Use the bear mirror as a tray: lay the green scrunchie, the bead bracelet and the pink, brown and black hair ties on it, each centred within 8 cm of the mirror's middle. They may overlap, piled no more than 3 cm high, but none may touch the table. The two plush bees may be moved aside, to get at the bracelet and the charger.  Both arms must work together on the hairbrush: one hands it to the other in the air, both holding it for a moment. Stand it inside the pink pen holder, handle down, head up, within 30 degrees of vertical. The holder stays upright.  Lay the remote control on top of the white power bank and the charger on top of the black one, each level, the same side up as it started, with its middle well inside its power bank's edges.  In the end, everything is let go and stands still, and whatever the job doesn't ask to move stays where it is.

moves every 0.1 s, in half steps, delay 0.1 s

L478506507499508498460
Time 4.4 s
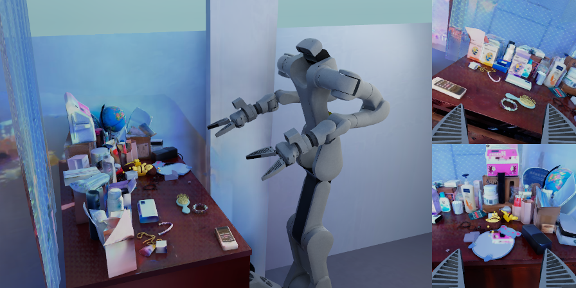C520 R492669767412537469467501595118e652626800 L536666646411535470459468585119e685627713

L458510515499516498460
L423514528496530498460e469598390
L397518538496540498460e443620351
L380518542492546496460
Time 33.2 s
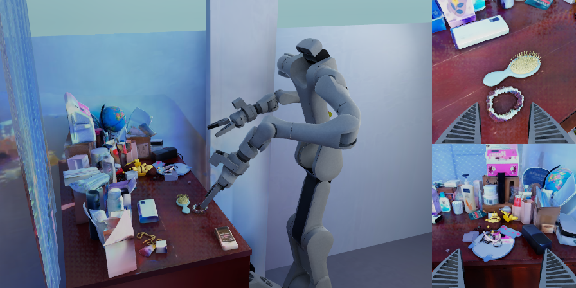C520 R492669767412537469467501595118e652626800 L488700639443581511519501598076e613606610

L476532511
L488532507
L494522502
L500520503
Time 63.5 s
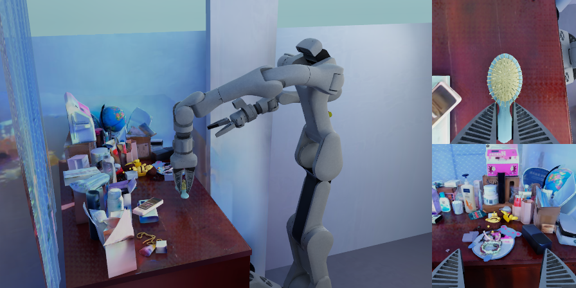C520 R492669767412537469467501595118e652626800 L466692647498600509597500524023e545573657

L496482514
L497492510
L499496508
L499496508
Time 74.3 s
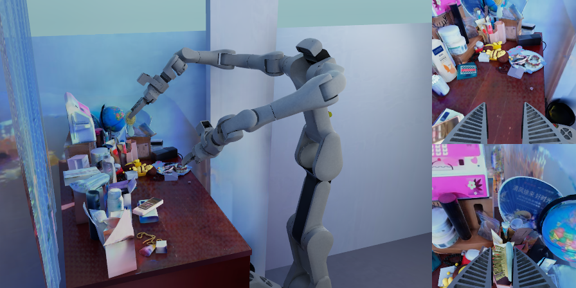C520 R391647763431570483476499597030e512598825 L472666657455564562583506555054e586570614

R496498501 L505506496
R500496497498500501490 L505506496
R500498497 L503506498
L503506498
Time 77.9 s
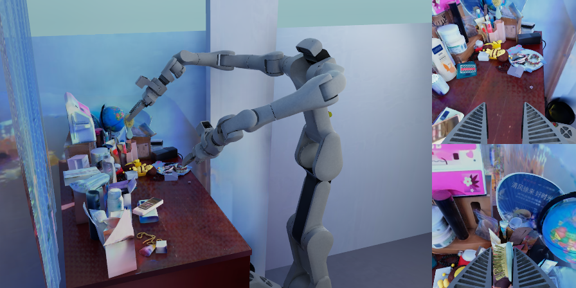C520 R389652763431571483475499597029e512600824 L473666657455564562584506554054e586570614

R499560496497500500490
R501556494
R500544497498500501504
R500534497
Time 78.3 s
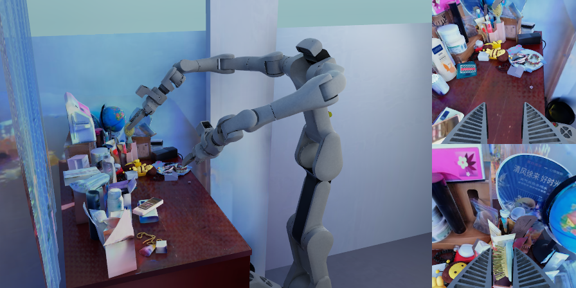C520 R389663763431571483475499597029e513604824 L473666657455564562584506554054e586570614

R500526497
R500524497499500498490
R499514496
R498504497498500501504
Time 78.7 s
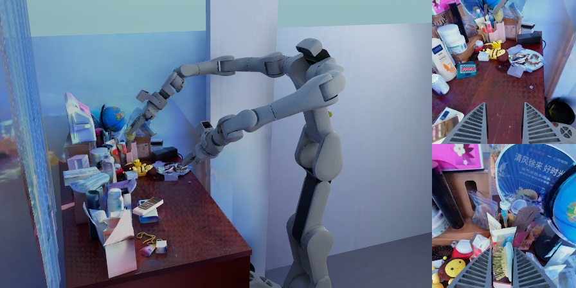C520 R389668763431571483475499597029e514606825 L473666657455564562584506554054e586570614

hold
hold
hold
R498498497
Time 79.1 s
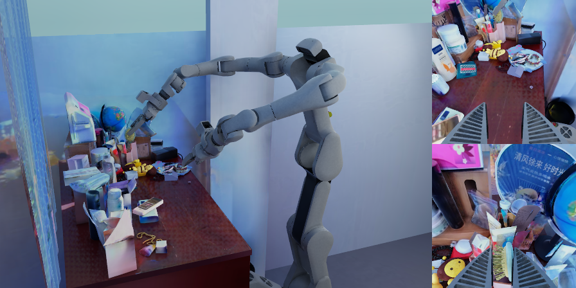C520 R389669763431571483476500597029e514607825 L473666657455564562584506554054e586570614

R499500498500500500490
hold
R498498501500500500504
hold
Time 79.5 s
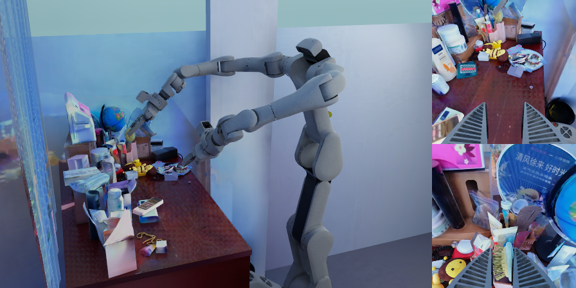C520 R389669762431570483475500597029e514607825 L473666657455564562584506554054e586570614

hold
R498500501500502500522
R498500501500502500522
R514484504500500500514
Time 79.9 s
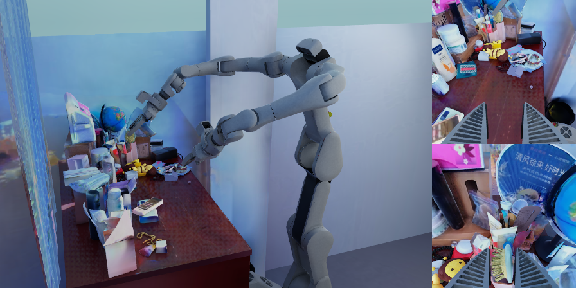C520 R389669762431570483475500597037e514607825 L473666657455564562584506554054e586570614

R529466508
R554442501
R572428491
R576474458500500497500
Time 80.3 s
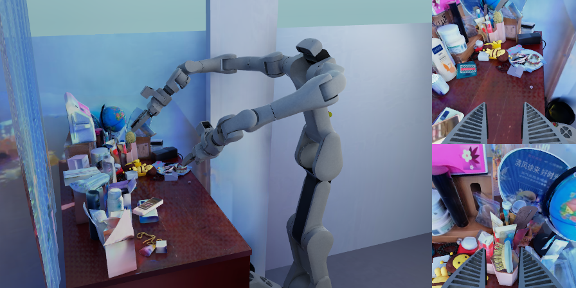C520 R396661762431570483476500597049e517605829 L473666657455564562584506554054e586570614

R574524429501500494500
R575558410501498492500
R575568408501498492500
R575572408500498490500
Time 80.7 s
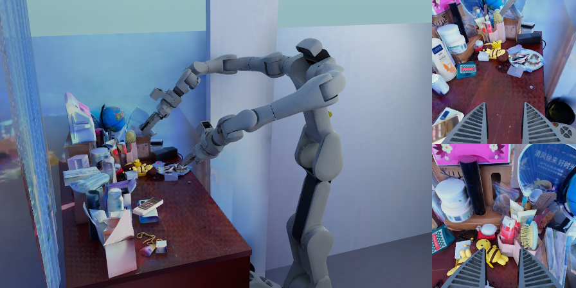C520 R410665750433572484476499597049e517606829 L473666657455564562584506554054e586570614

R575572408500498490500
R571566413501498492500
R571564416501498492500
R559546417498498494500
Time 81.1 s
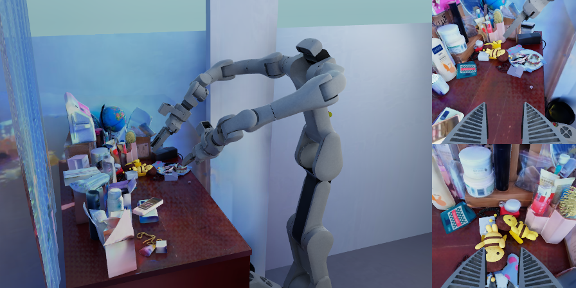C520 R425681734438577485475499597049e514611822 L473666657455564562584506554054e586570614

R544522414496500498500
R543524425498500497500e466460450
R535514434
R519504450497500500500
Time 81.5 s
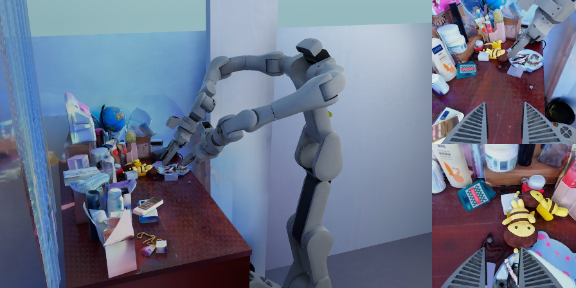C520 R435691722441580485474499597049e509606815 L473666657455564562584506554054e586570614

R519512469e486482470
R508506488e491482482
R499492488
R499494496
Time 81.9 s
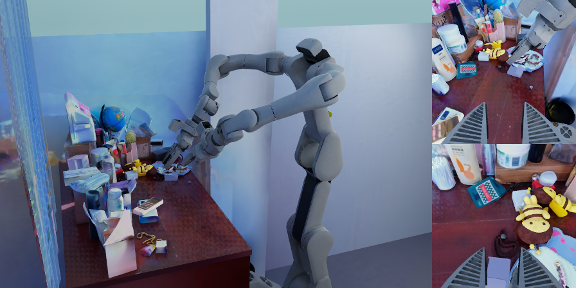C520 R439693715441579484474500597049e506603809 L473666657455564562584506554054e586570614

hold
hold
R475504494502502499476
R451510490502504499476
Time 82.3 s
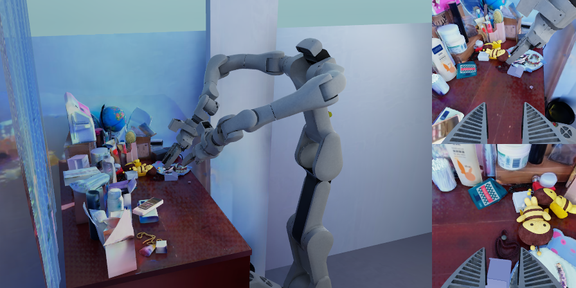C520 R438692715441579484474500597043e506603808 L473666657455564562584506554054e586570614

R432512482500506500488
R424518478499506498500e485496443
R445532485e490498449
R463534489502502499500
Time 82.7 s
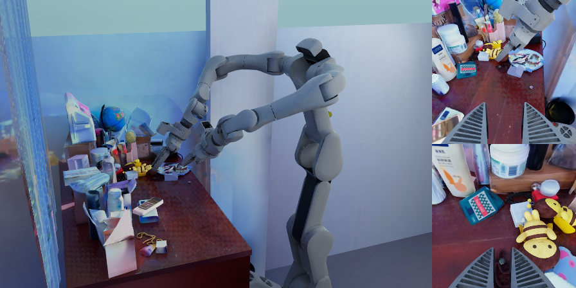C520 R424696712441579486478501598023e504603800 L473666657455564562584506554054e586570614

R487542493
R502552496
R506542501
R501526502
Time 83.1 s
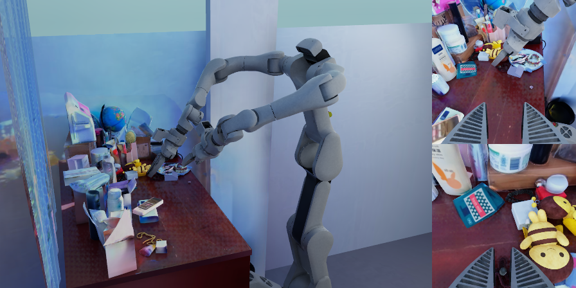C520 R421703711442580487479500598023e503606795 L473666657455564562584506554054e586570614

R500518500
R500516500e497490492
R500512500e495486491
R496500495
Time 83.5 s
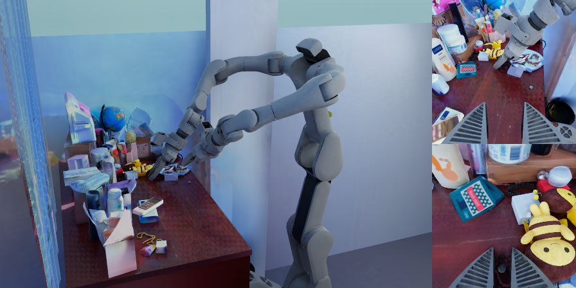C520 R421707711441580487479500598023e504607794 L473666657455564562584506554054e586570614

R500500500
R500500500
hold
hold
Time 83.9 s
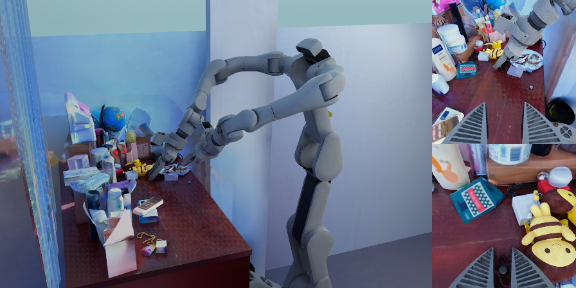C520 R421707711441580487479501598023e503606794 L473666657455564562584506554054e586570614

hold
R500498500500500500485
R498498501500500500485
R498500501500500500493
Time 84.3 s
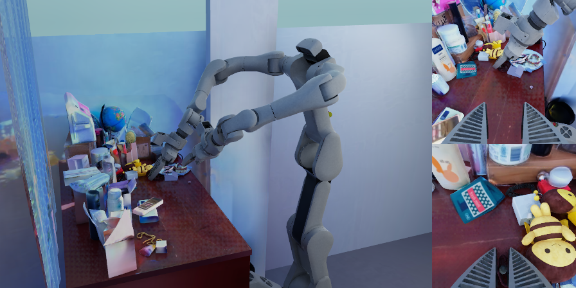C520 R421707711442580487479501598012e503606794 L473666657455564562584506554054e586570614

hold
hold
hold
R501484494
R501466492
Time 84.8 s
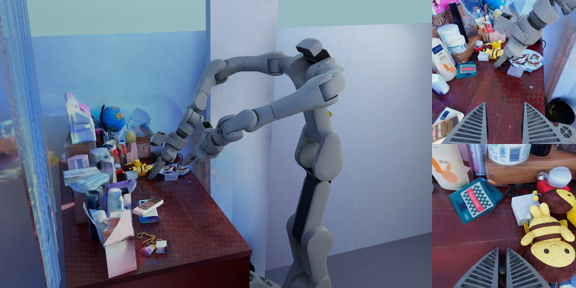C520 R421706711441580487479500598008e503606794 L473666657455564562584506554054e586570614

R503444490
R504432489
R504434489
R504442492
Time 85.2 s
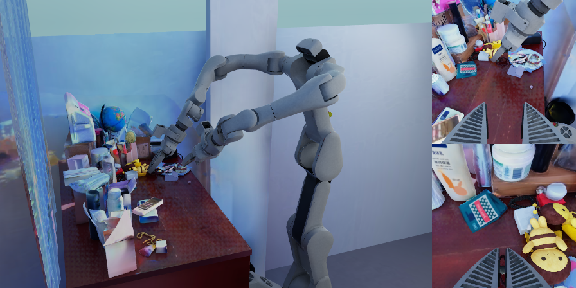C520 R421696709441580487479500598008e502601795 L473666657455565562584506554054e586570614

R503460495e493458498
R503472498e495458497
R499478493
R499488493
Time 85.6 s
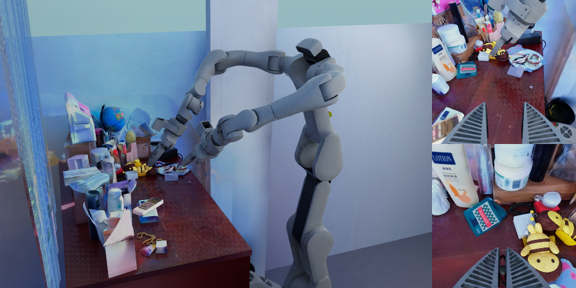C520 R421689709442580488479500598008e502595795 L473666657455565562584506554054e586570614

hold
R503502498
hold
hold
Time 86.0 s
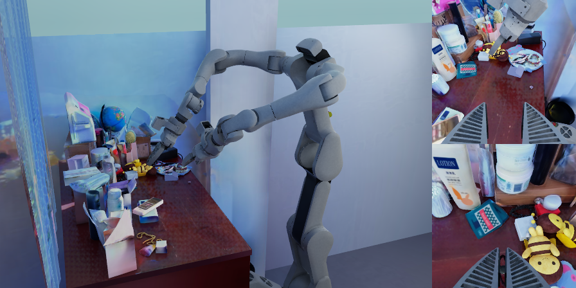C520 R421688708441580487478500598008e501594794 L473666657455565562584506554054e586570614

hold
hold
hold
hold
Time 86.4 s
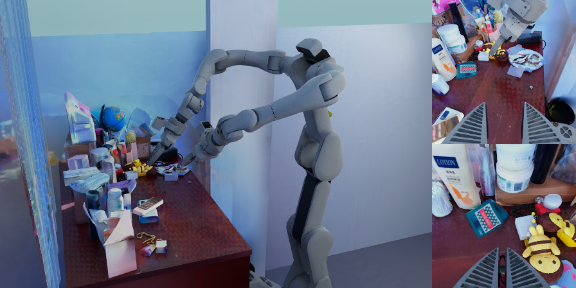C520 R421688708441580487479500598008e501594795 L473666657455565562584506554054e586570614

R506502521
R514502540
R523502574500496500500
R526500597500494503500
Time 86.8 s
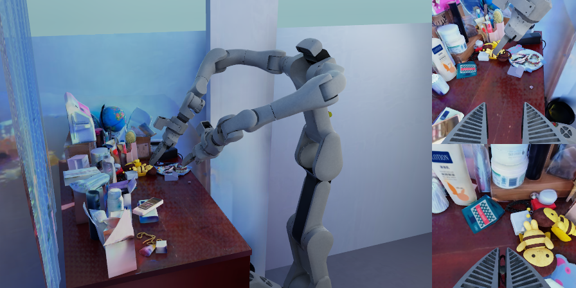C520 R423689711442580487479501598008e502593798 L473666657455565562584506554054e586570614

R530500612e537478611
R532498615498496501500e548480612
R529494607498494501500
R531500610498494501500
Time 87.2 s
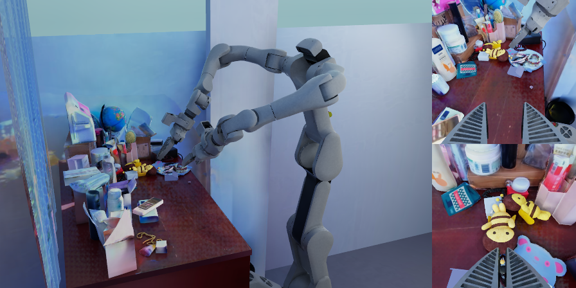C520 R430690735442580485475500597008e510590820 L473666657455565562584506554054e586570614

R525524580
R517544553
R510548523
R506548508
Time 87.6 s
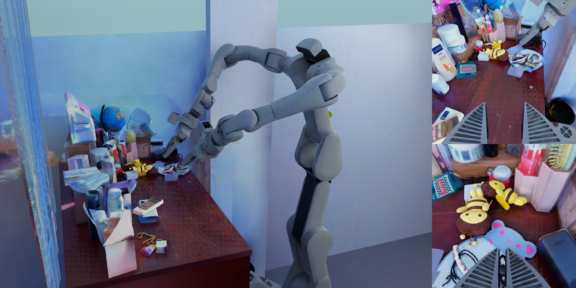C520 R434696749442580483473501596008e518592833 L473666657455565562584506554054e586570614

R501538502
R501532502
R501518502
R500508500
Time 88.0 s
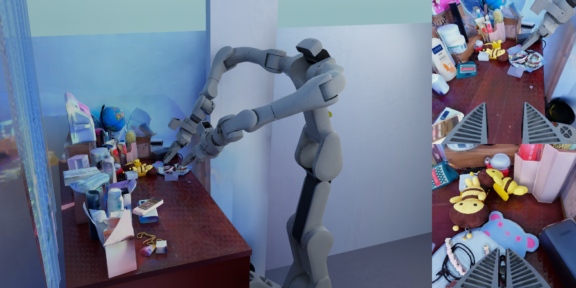C520 R435702750442580483473501596008e518595832 L473666657455565562584506554054e586570614

hold
hold
hold
R500500500501498502512
R500498500501498502512
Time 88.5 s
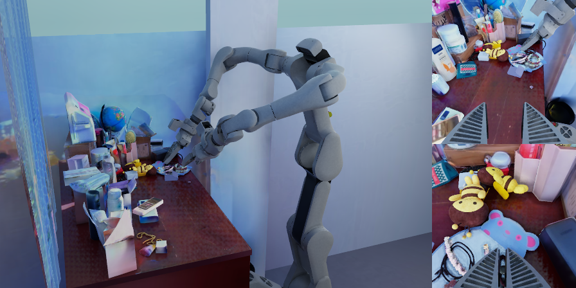C520 R435703750442580483473501596010e518595832 L473666657455565562584506554054e586570614

R501480502500500500508
R503462500
R493448491
R484438480
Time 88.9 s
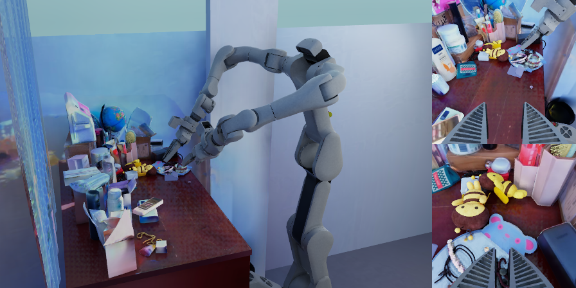C520 R434698750442580483473501596019e518593832 L473666657455565562584506554054e586570614

R474446451502502499500
R468458431503506498500
R477474426503506498500
R486488437502506496500
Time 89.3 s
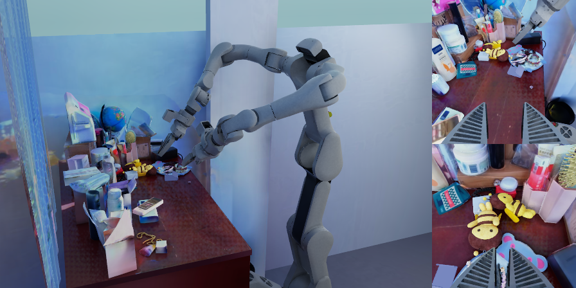C520 R429688739442580485476501597019e512589825 L473666657455565562584506554054e586570614

R494494457502506496500
R494496469
R499500486
Re496488488
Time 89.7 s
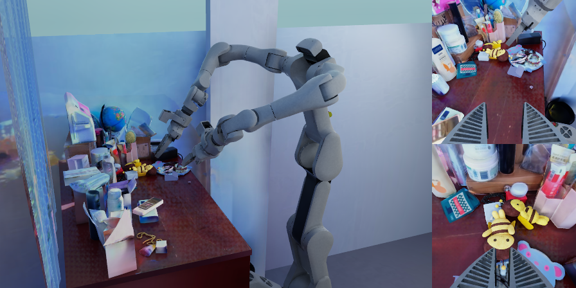C520 R427687731443581487478501598019e507588816 L473666657455565562584506554054e586570614

Re497488492
R499494496
R500496497
hold
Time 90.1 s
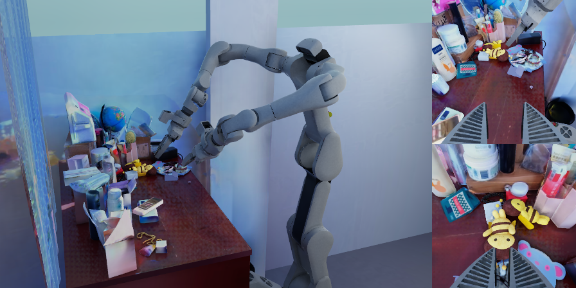C520 R427687731443581487478500598019e507587815 L473666657455565562584506554054e586570614

hold
R490506497500502497540
R478514495500502497540
R474522490502500499540
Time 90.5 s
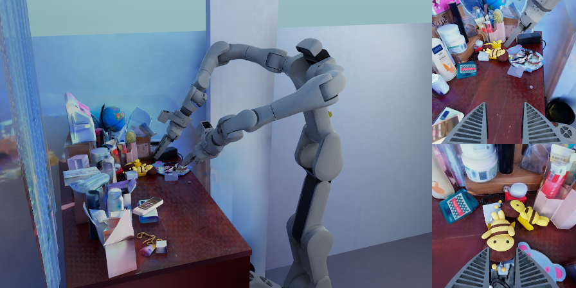C520 R425687731443581488480500598045e506587814 L473666657455565562584506554054e586570614

R479528489500498497532
R483534491500498497521
R485538494502500499509
R493548495e493514478
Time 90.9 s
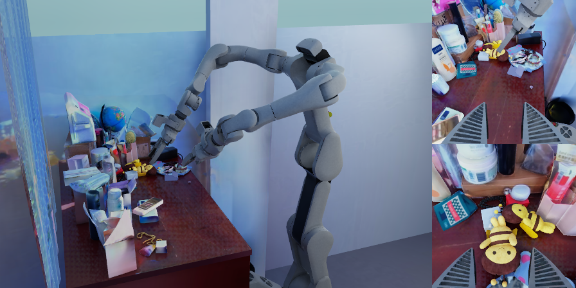C520 R420692729444582488480500598084e505589809 L473666657455565562584506554054e586570614

R498552494e495518481
R500542497
R502534499
R501526502
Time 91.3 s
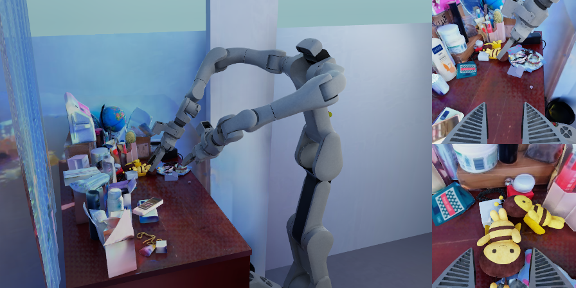C520 R419701728444582488480500598085e504593806 L473666657455565562584506554054e586570614

R501522502
R501512502
R500506500
hold
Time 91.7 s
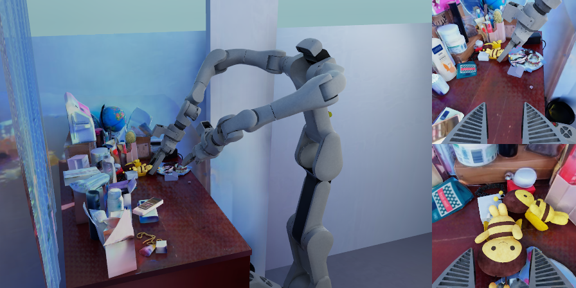C520 R419704728444582488480500598085e504594805 L473666657455565562584506554054e586570614

hold
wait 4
R500500500500500500477
R500500500500500500477
R500500500500500500489
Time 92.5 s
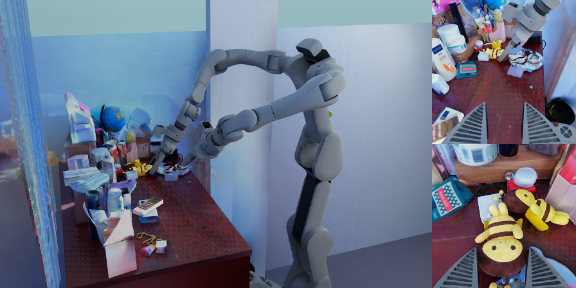C520 R419704728444582488479500598074e504595805 L473666657455565562584506554054e586570614

R500500500500500500494
R500500500500500500494
R500500500500500500494
R505488493500500500504
R508478488
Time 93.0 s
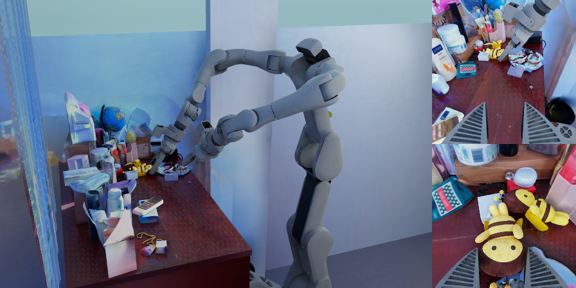C520 R419704728444582488479500598069e504595805 L473666657455565562584506554054e586570614

R512460480
R514450479
R514446479
R515450480
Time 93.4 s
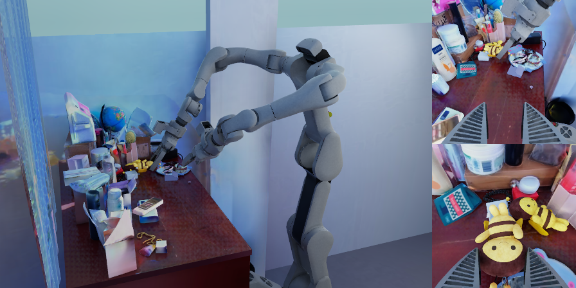C520 R421697725443582488479500598069e503591805 L473666657455565562584506554054e586570614

R512462483
R510472490
R509486495
R508494497e500484497
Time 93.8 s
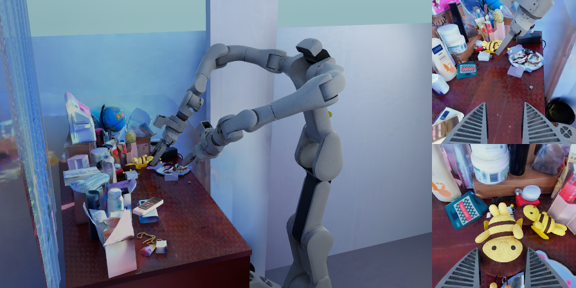C520 R422690722443581488479500598069e503588804 L473666657455565562584506554054e586570614

R507498499e500486497
R502496496
R503498498
R504500499
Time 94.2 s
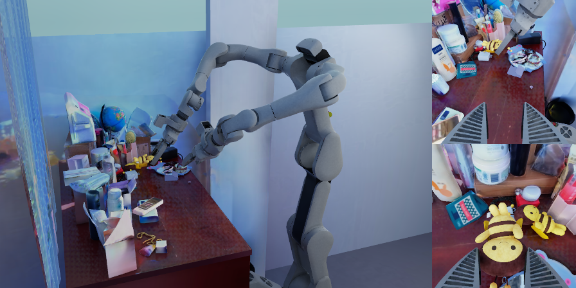C520 R423690722443582488479500598069e503586804 L473666657455565562584506554054e586570614

hold
hold
hold
hold
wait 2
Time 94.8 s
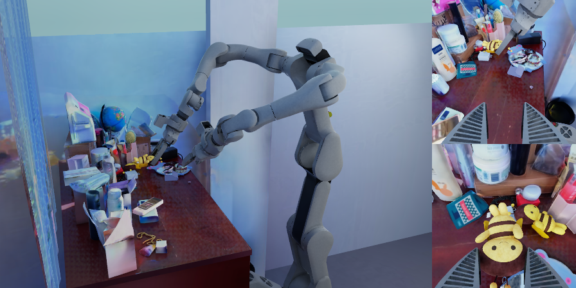C520 R423690722444582488479500598069e503586803 L473666657455565562584506554054e586570614

hold
R508500478500496500500
R516500456500492500500
R531500420499484498500
R541504397499480498500
R547510386500476500500
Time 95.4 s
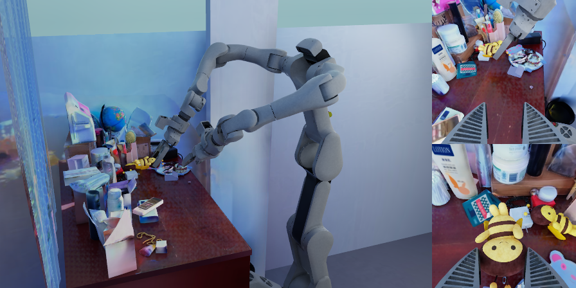C520 R427689711445582484473501596069e502586799 L473666657455565562584506554054e586570614

R549516385502474499500
R537536417502482499500
R522556450501490502500
R511558479
